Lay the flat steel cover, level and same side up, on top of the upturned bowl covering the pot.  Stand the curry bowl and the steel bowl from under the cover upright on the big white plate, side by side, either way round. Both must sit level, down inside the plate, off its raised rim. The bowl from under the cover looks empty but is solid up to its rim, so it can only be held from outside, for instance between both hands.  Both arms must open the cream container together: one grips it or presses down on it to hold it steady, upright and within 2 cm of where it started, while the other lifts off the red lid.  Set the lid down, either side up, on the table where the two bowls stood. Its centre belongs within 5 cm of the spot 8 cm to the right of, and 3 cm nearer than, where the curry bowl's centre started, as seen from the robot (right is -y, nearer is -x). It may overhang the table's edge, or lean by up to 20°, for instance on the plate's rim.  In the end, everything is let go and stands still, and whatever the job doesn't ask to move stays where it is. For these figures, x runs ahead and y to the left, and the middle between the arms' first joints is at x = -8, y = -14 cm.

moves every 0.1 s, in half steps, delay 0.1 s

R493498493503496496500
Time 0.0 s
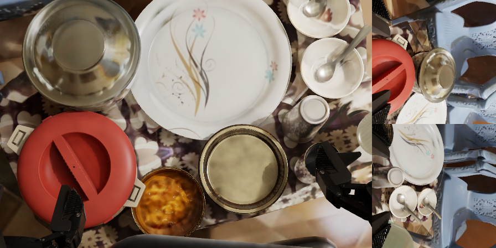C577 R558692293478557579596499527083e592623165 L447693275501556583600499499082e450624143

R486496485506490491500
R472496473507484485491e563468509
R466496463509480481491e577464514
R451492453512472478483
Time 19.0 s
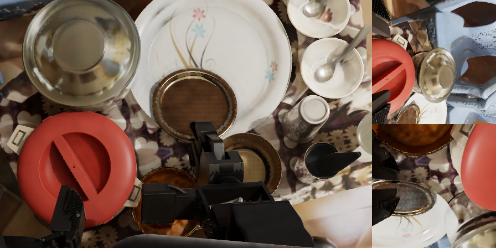C577 R504727296476576560506440580013e586653230 L447693275501556583600499499082e450624143

R495472505512496500490
R493470505516494499490
R493462507520494500490
R493464505520494500491e503500482
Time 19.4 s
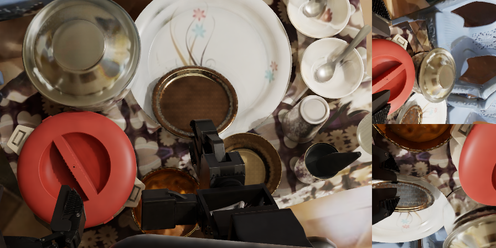C577 R504723296475572565504434575011e587653230 L447693275501556583600499499082e450624143

R495468505518496499491e503500480
R496486499508498499491
R496492501
R497494504
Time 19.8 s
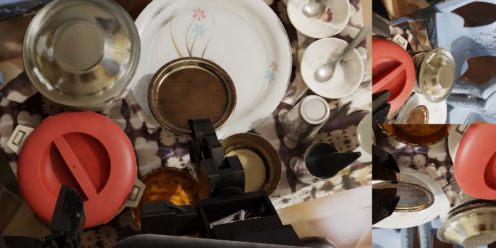C577 R503719297474566570501427569011e588653228 L447693275501556583600499499082e450624143

R497494504
R497492504
R497492504
R497492504
R497492504
R497492504
R497494504
R498496502
hold
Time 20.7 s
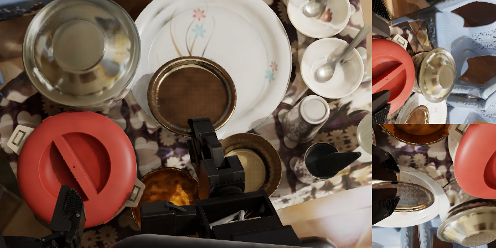C577 R503719297474566571501427568011e588653229 L447693275501556583600499499082e450624143

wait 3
R500480502500498502491
R502462502502496500491
R505440505502494500491
R502430502502492500491
R492414509504488503491e523488530
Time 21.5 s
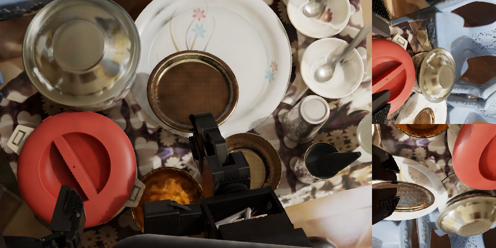C577 R504710298472565571499426568011e591652232 L447693275501556583600499499082e450624143

R482408511504486503491e516488533
R469432517506478501491
R457456523508470501491
R448478531508466501491
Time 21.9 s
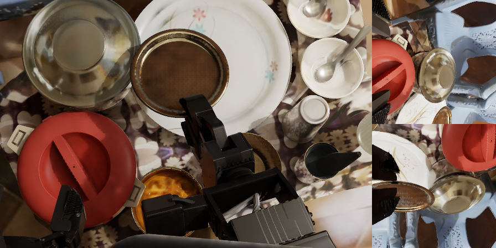C577 R498695301460562568490424564011e595648240 L447693275501556583600499499082e450624143

R438486538510466502491e512484535
R435490545512468500491e502486537
R437500544510470500491
R437498546510470500491
